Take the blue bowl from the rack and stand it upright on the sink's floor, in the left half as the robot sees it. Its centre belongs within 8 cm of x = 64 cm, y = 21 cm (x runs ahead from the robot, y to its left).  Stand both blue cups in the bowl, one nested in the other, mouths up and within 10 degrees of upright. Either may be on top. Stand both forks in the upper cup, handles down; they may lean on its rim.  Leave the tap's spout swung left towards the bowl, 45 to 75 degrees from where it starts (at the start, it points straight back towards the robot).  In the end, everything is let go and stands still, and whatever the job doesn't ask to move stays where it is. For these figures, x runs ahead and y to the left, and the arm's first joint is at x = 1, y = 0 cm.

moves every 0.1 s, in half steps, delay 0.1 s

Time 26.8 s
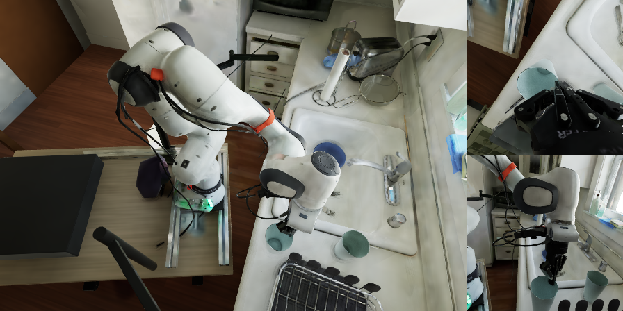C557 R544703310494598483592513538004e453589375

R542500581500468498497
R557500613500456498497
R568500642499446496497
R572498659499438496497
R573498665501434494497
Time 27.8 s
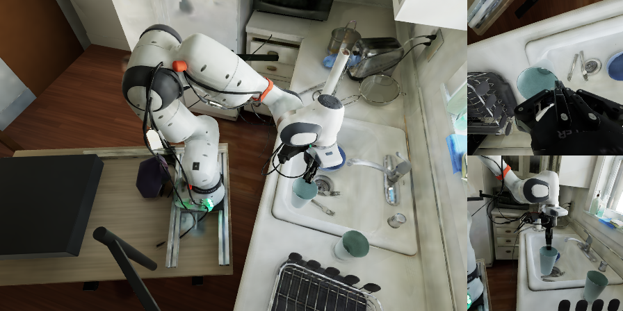C557 R569702360507598483547512587004e456588372

R598528657502432498497
R600534657502432498497
R602544657502432498497
R602548657502432500497
R604554656502432500497
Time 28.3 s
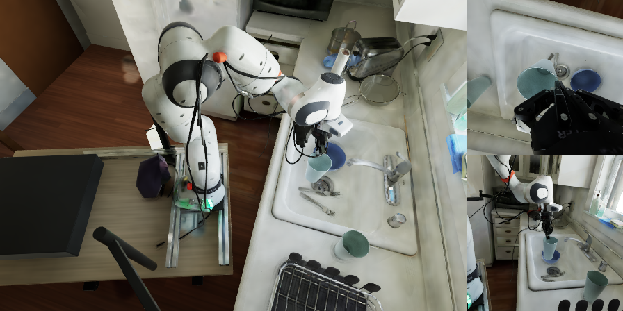C557 R586707394515598489500511599003e476587373

R606558656502432498497
R606562654502432498497
R608564654501432496497
R607572646499434496497
R607580638499438494497
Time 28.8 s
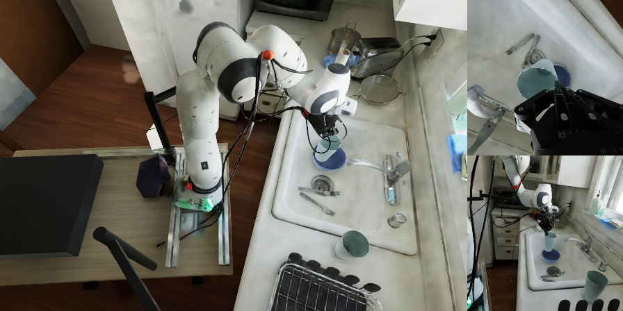C557 R599716422517598497462509592003e498592380

R599602609499450494497
R591620581499462494497
R577632545499476494497
R568636522499486494497
R558626508499492494497
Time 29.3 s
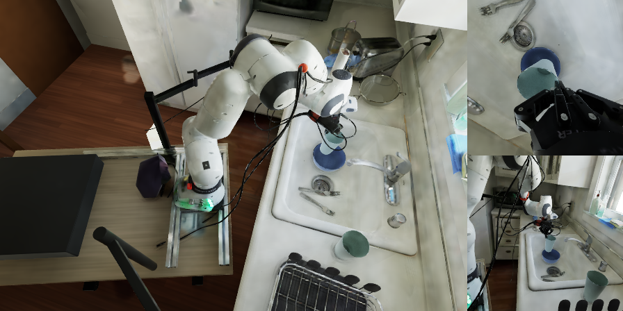C557 R613739440516599502439508579003e521606387

R551614503499494492497
R539590502499496492497
R531570502499496492497
R525552502499498490497
R522540501499498490497
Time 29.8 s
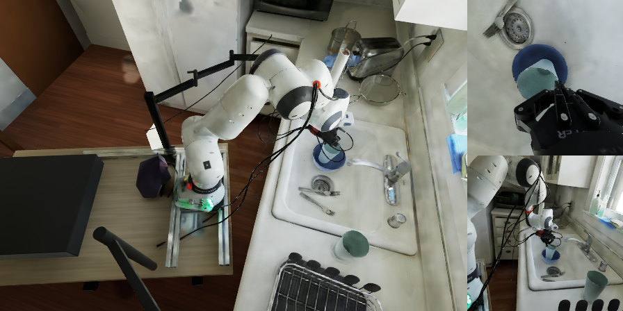C557 R617758440515599503438508578003e532618391

R518522499499500490497
R516508500499500492497
R512506496499500492497
R512504496499500492497
R510504497499500494497
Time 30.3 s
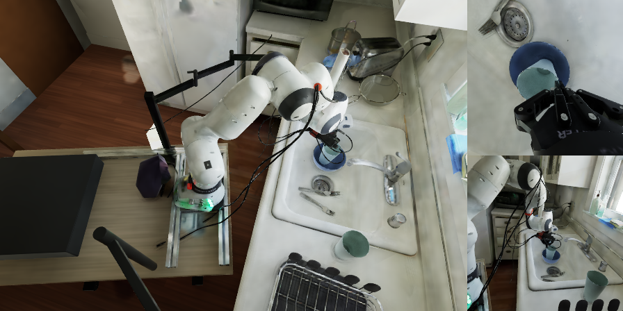C557 R618761441517599502437509577004e534621393

R510504497499500494497
R508504497
R506504497
R502502498
hold
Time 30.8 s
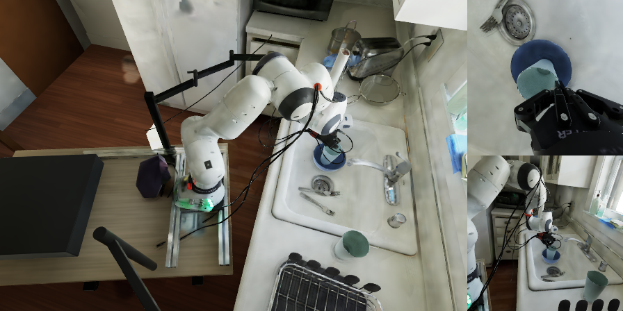C557 R619761440519598502438510577004e534621393

hold
hold
R498502498500500500532
R498502498500500500532
R498500498500500500529
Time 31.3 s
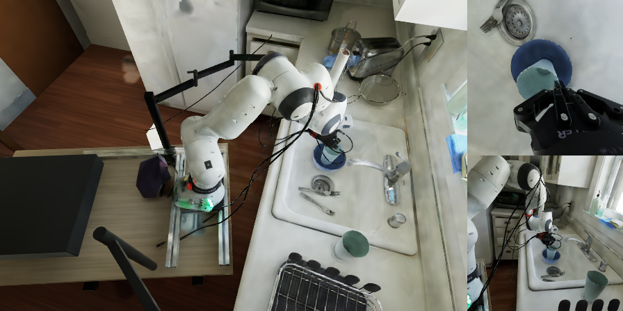C557 R619762440519598502438511577011e534621393

R500494500500500500519
R498466500500500498510
R494442501
R478404485500504500500
R461372467500506500500
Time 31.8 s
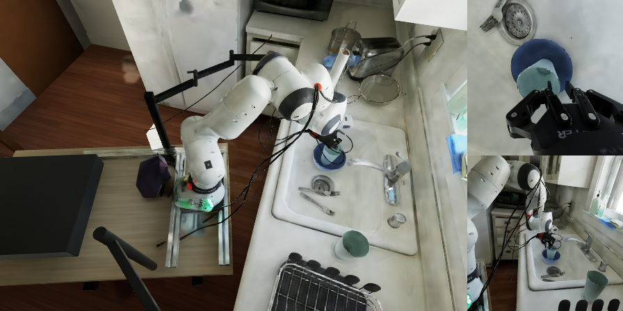C557 R620760440520598503438511578035e533620393

R433358427499514504500
R411354390499522506500
R395356362497528509500
R385362351497530509500
R380368348499530508500
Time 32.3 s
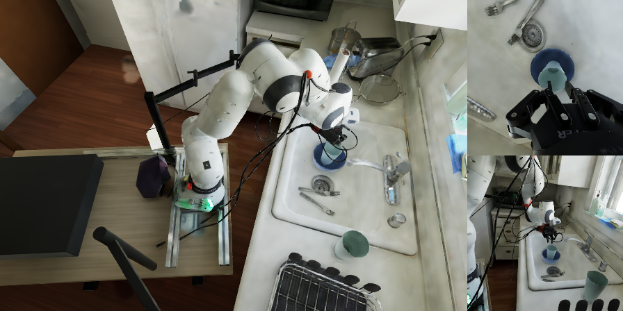C557 R614736424522597499448512585035e517603385

R381374350499530508500
R388382345499528508500
R396388342499528508500
R409398336499528506500
R416406332501528506500
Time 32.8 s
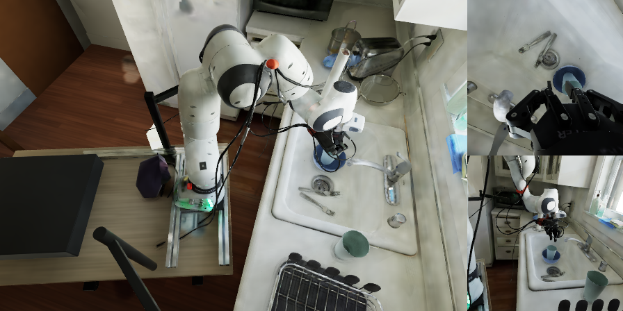C557 R603717399520598495465512593035e496590375

R428418329501526506500
R436428330503526506500
R448438328503526506500
R457446331503524506500
R465452331503524506500
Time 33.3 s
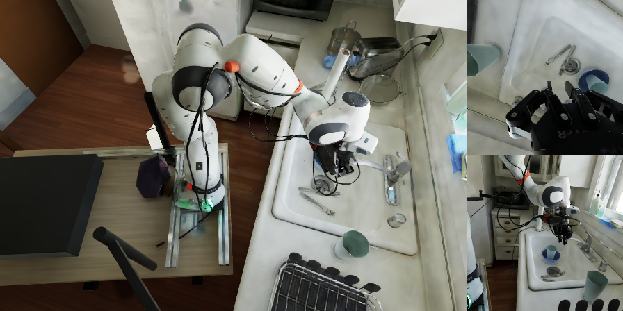C557 R596703364519598489485513598035e479587369

R471454334503524506500
R488472338503524506500
R501488342503524508500
R518522366503522508500
R533552384503520508500
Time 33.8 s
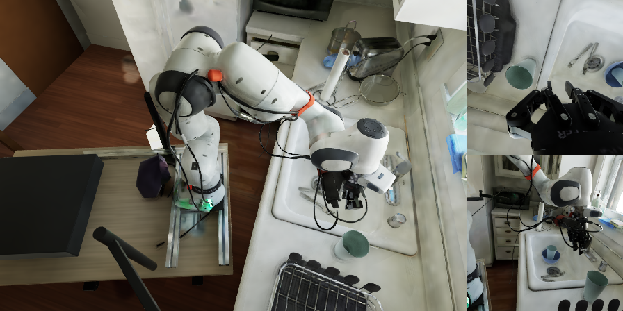C557 R594696328517598486506513599035e478587366

R539564419503516508500
R542564445503510506500
R532544473505506503500
R523524489
R514506498
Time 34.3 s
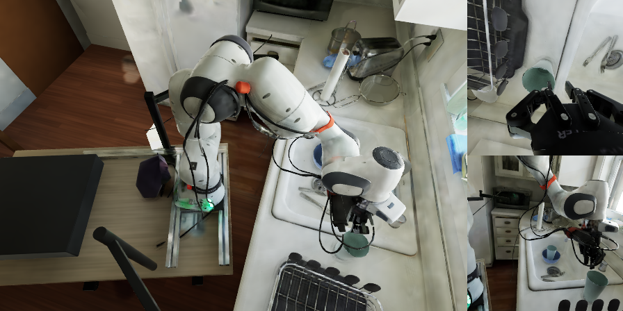C557 R598706317512598484513514598035e490589363

R506496501
R503494504
R501496504
R499498504
R499498504
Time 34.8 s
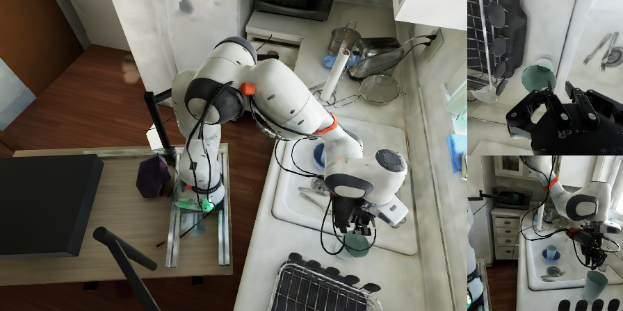C557 R600706316512598485515513598035e492589362

R499500504
R499500504
R496500503
hold
hold
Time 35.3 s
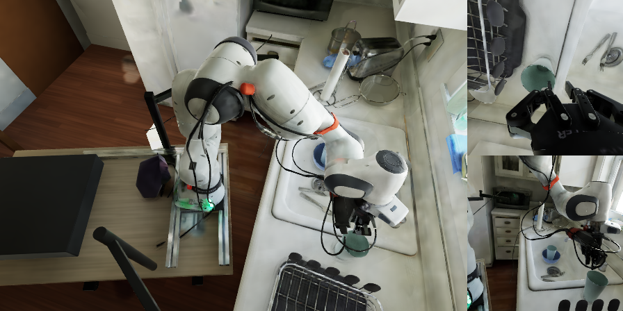C557 R600706316513598486514512598035e492589362

hold
hold
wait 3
R505514495
R511530490
R512544488
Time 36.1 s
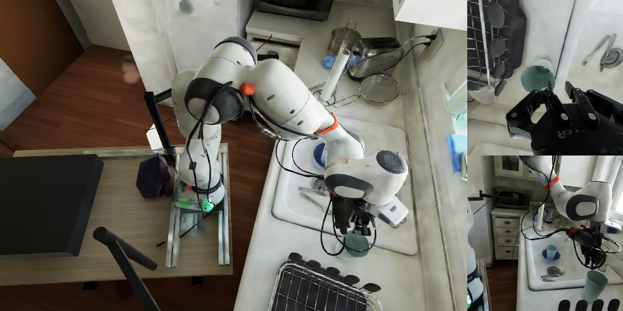C557 R599707316512598486513512598035e493590362

R516556485
R520556485
R522554485
R520538487
R519522489
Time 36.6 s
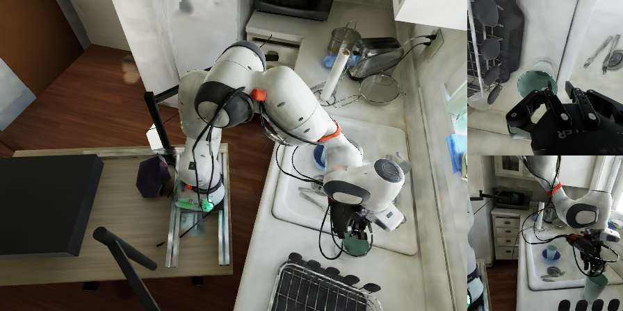C557 R599714315510599487513511598035e497591361

R517510491
R515506494
R513504494
R511506494
R510508497
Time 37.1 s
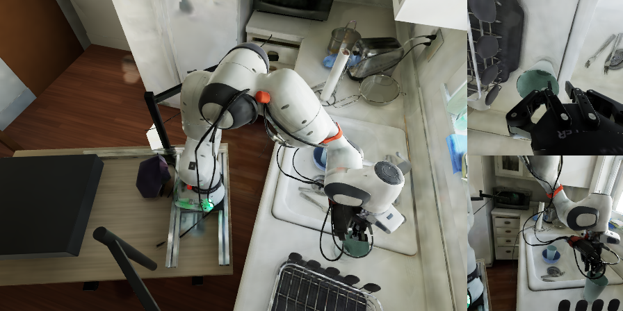C557 R601716315511598487513512598035e499592361

R506508497
R502506498
hold
hold
hold
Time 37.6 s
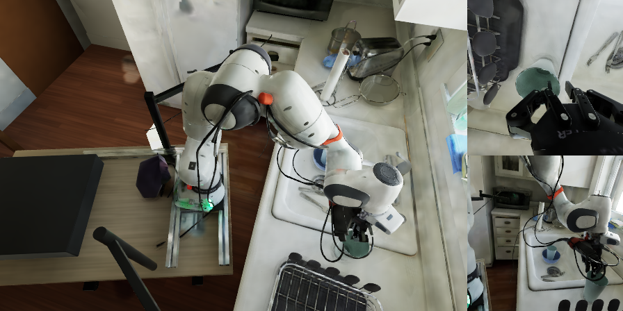C557 R602717314512598486513512598035e500592361

hold
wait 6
R498496502500500500464
R498496502500500500464
R498496502500500500468
R498498502500500500479
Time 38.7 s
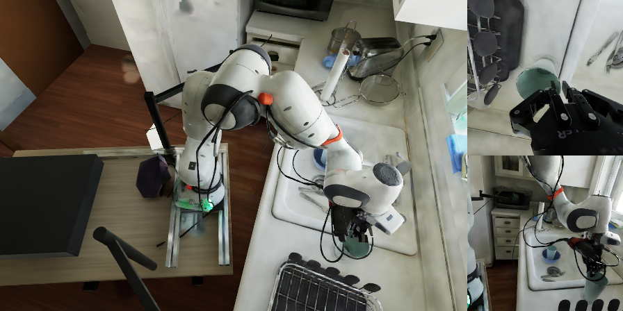C557 R602717314512598486514512598011e500592361

R498498502500500500489
hold
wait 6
R498484502
R498468502
R496448501
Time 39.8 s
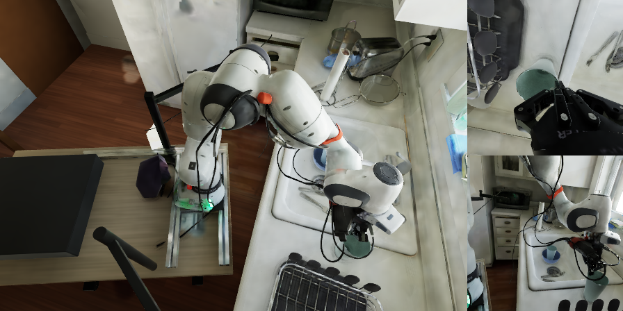C557 R602716314513598486513512598004e499592361

R496434501
R496434499
R497440496
R499462496
R501482494
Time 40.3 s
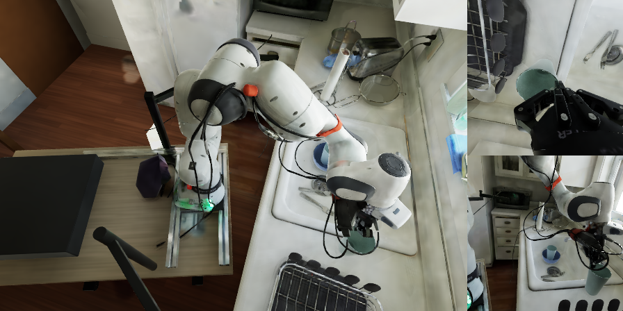C557 R602705315514598487514511598004e494590362

R501494494
R503500491
R503500491
R503500491
R505500491
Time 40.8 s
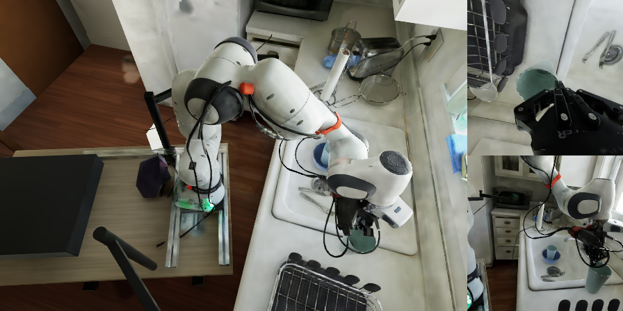C557 R601704315514598487514511598004e492589362

R505502493
R505504493
R505506495
R504504497
hold
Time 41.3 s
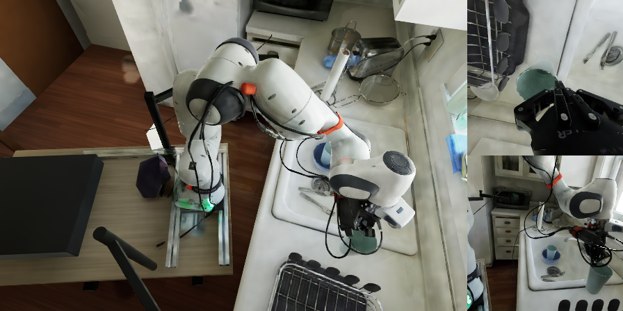C557 R602704314512598486513512598004e493590362

hold
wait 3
R493498521500498500496
R486498544500494500496
R476498584500488500496
R463498619502484498496
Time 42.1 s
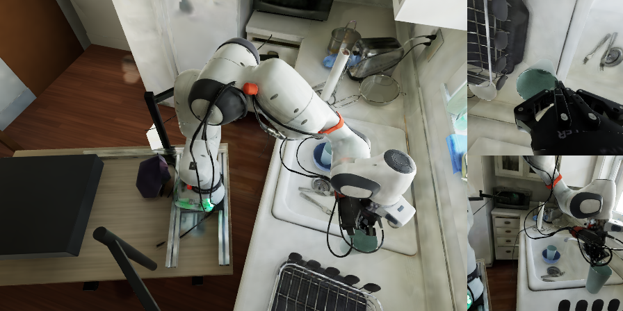C557 R602704316512598486511513599004e493590363

R450496653502480498496
R441492673501476496496
R436490679501476494496
R434492680503474493496
R435494677503474493496
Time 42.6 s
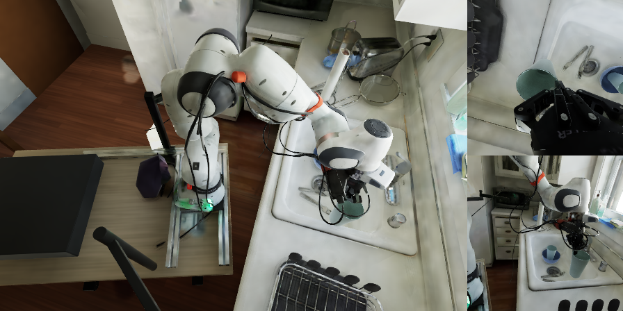C557 R596705349512599489494512599004e483587367

R439496673503474491496
R451502673503474491496
R461506676503474491496
R482516675505472493497
R498524676505472493496
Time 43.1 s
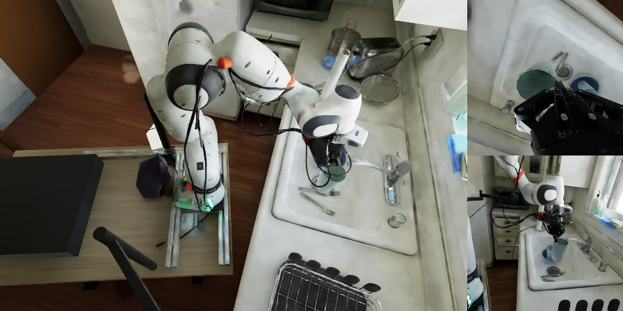C557 R589705382515598491475513596004e476587371

R521536671507472495496
R543546669507472495496
R571556661508472497496
R592564658508472499496
R613572647506472499496
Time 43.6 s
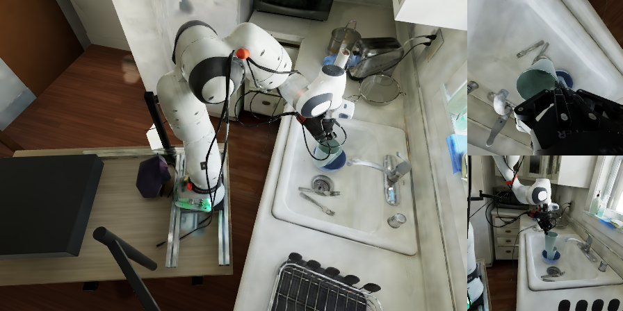C557 R592709410519598496458512590004e484588376

R626578639506472499497
R625576621506476499496
R621572607506478499496
R602558586504482497496
R583542569504484497496
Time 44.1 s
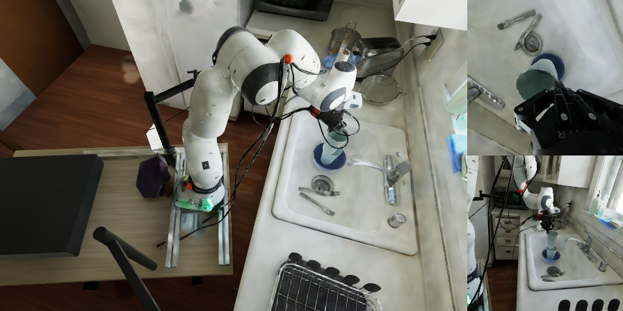C557 R612722433519598500444511582004e510597383

R553524547504488497497
R530510528504492497496
R516500516504494497496
R507496509
R503496508
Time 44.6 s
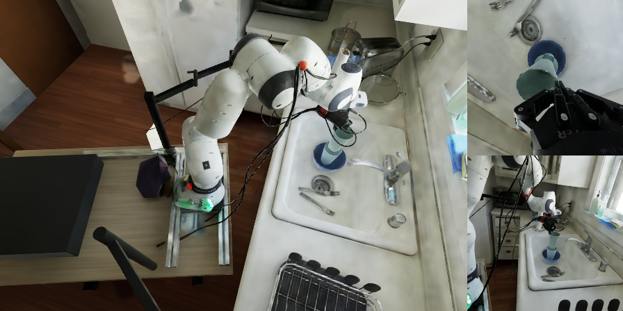C557 R619726438519598501441511580004e518603386

R501498508
R501498506
R501498506
hold
hold
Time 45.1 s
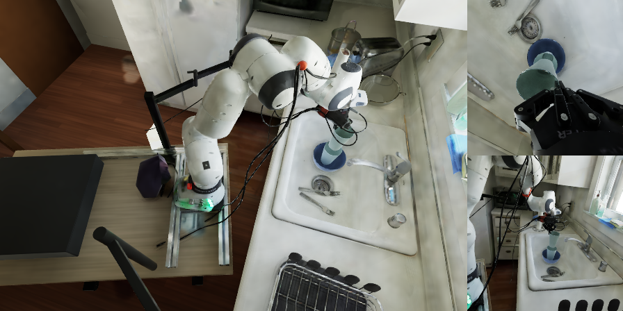C557 R619725439520598502440511579004e518603386

hold
hold
R498502498
R496504501
R496504501
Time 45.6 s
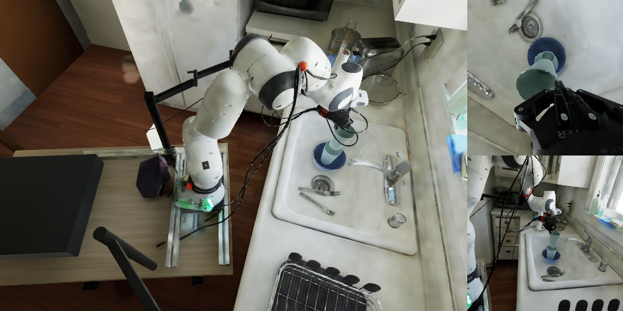C557 R619725439520598503440510579004e518603386

R496504501
R496502501
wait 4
R498516500
R498534498
R498554498
R500568498
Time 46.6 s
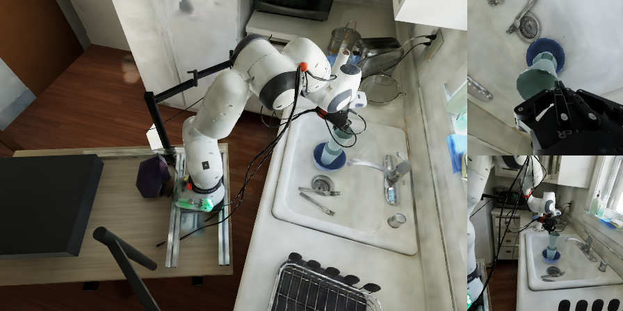C557 R618727439520598503440510579004e519603386

R504580497
R508586497
R510590497
R510592501495502497497
R512582502495502497497
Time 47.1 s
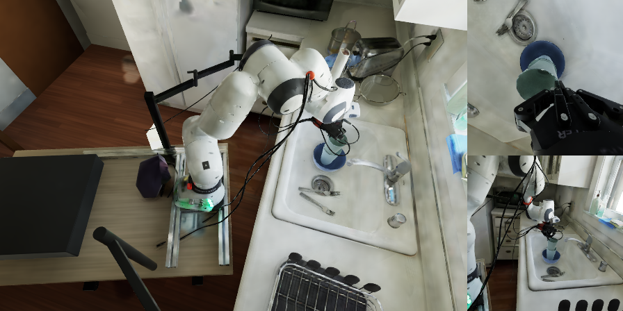C557 R617744439518598505439507579004e526610388

R515572504493502497497
R517558504493502497497
R521548505493502497497
R521530503495502495497
R520516501495502495497
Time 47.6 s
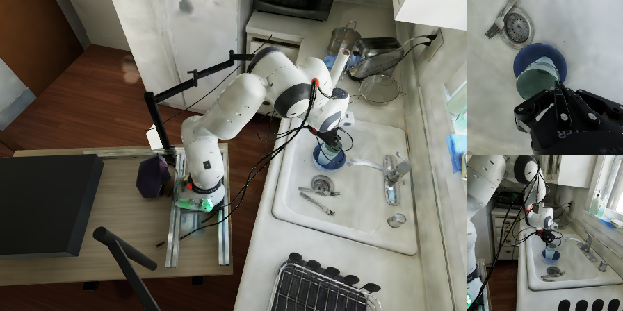C557 R616754440518598505439507579004e530615390

R518508499495502495497
R516502500493502497497
R516502500493500497497
R514502500493500497497
R510504499493502497497
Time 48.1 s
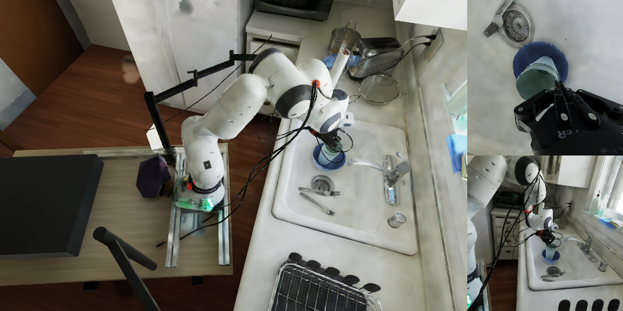C557 R618755440519598505440508579004e531616391

R506504499
R502502498
hold
R499500496
R499498496
